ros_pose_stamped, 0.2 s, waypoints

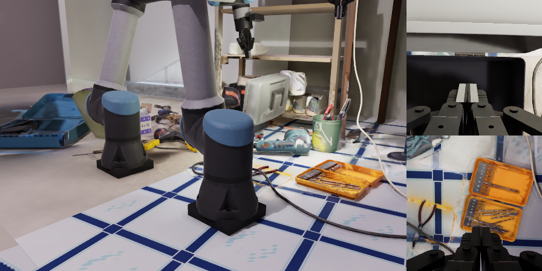R 443 -261 499, 6 2 -100, 25 -97 0, 1. L 636 224 360, 4 -20 -98, -98 -20 1, 1. Camera -586 -743 414, 68 69 -26, 71 -70 0
right_pose: {position: {x: 0.4426, y: -0.2615, z: 0.4989}, orientation: {x: -0.991, y: -0.128, z: -0.030, w: 0.004}}
right_gripper: {position: 0.0013}
left_pose: {position: {x: 0.6361, y: 0.2238, z: 0.3597}, orientation: {x: 0.772, y: -0.627, z: 0.077, w: 0.066}}
left_gripper: {position: 0.0011}

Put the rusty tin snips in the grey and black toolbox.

right_pose: {position: {x: 0.4432, y: -0.2606, z: 0.4967}, orientation: {x: -0.991, y: -0.128, z: -0.030, w: 0.005}}
right_gripper: {position: 0.0000}
left_pose: {position: {x: 0.6362, y: 0.2236, z: 0.3605}, orientation: {x: 0.772, y: -0.627, z: 0.077, w: 0.064}}
left_gripper: {position: 0.0004}
